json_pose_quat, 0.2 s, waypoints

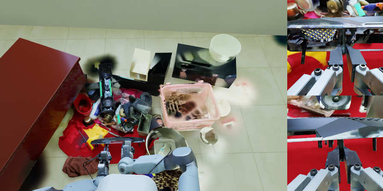R 425 80 101, 62 5 -78, 9 -100 1, 7. L 406 236 98, 90 9 -43, 10 -100 0, 8. Camera 43 -38 1543, 48 2 -88, 5 -100 1
{"right": {"position": [0.425, 0.080, 0.101], "rotation": [0.012, -0.943, -0.041, -0.329], "gripper": 0.007}, "left": {"position": [0.406, 0.236, 0.098], "rotation": [0.026, -0.845, -0.040, -0.532], "gripper": 0.008}}

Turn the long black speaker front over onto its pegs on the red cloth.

{"right": {"position": [0.421, 0.079, 0.086], "rotation": [0.015, -0.913, -0.040, -0.405], "gripper": 0.000}, "left": {"position": [0.407, 0.235, 0.086], "rotation": [0.025, -0.853, -0.035, -0.521], "gripper": 0.004}}
